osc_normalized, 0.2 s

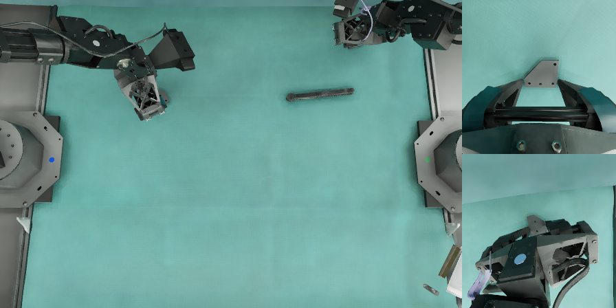R 300 -264 14, 40 8 -91, 18 -98 -1, 37. L 142 201 14, 0 0 -100, -88 -47 0, 64. Camera -150 13 786, 21 0 -98, 1 -100 0

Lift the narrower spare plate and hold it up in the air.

[-0.005, 0.005, 0.056, 0.002, -0.004, 0.001, 1.00, -0.001, -0.002, 0.043, 0.000, 0.000, 0.000, -1.00]
